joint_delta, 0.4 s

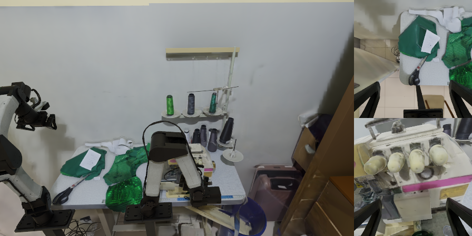R joints -93 100 30 -18 -75 -79, 153 -437 147, 97 -5 -26, -9 -98 -15, 89. L joints 13 78 98 -85 6 12, 274 265 396, 44 -1 -90, -1 -100 1, 98. Camera -509 -311 886, 86 -6 -51, -8 -100 -1

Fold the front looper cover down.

R515593460703525482501
